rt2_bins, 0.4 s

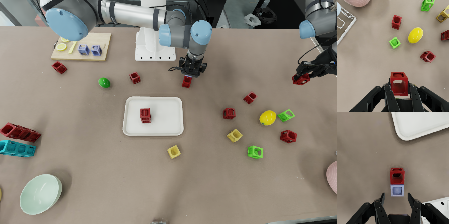R 270 198 68, -25 8 -97, -33 -94 0, 72. L 396 729 157, 0 1 -100, -23 -97 -1, 45. Camera 804 10 700, -41 7 -91, 5 100 5

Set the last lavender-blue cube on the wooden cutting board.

0 127 127 111 128 128 128 47 128 128 128 128 128 128 240
